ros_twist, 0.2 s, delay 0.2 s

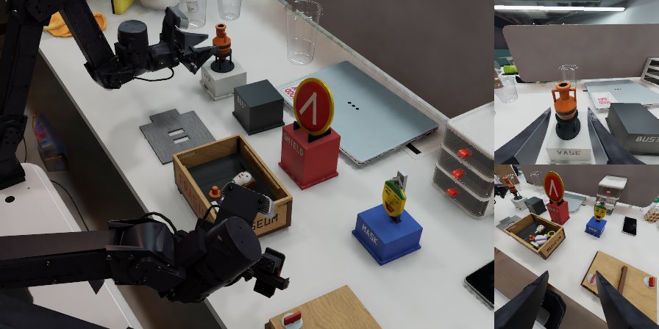R 222 -282 199, 77 37 -53, 43 -90 -1, 68. L 507 337 137, 100 -7 -1, -7 -100 -2, 55. Camera -118 -784 890, 41 63 -66, 84 -55 0

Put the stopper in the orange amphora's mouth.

right_twist: {linear: {x: 0.000, y: 0.000, z: 0.000}, angular: {x: 0.00, y: 0.00, z: 0.00}}
right_gripper: {position: 0.068}
left_twist: {linear: {x: -0.171, y: -0.179, z: 0.024}, angular: {x: 0.52, y: 0.40, z: -0.87}}
left_gripper: {position: 0.056}
